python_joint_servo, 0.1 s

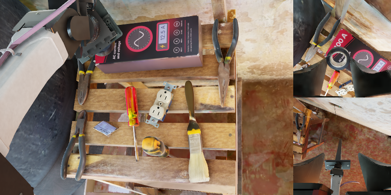R joints -10 85 110 -88 -5 -9, 271 -349 316, 44 0 -90, 0 -100 -1, 87. L joints -22 102 75 -33 -21 -32, 400 197 108, 56 16 -82, 27 -96 0, 55. Camera 6 12 685, 37 19 -91, -25 -92 -29
right.servo_j([-0.181, 1.492, 1.913, -1.537, -0.085, -0.152])
right.gripper.move(0.087)
left.servo_j([-0.381, 1.784, 1.311, -0.582, -0.363, -0.557])
left.gripper.move(0.055)

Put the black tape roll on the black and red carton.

left.servo_j([-0.380, 1.790, 1.257, -0.535, -0.362, -0.559])
left.gripper.move(0.014)
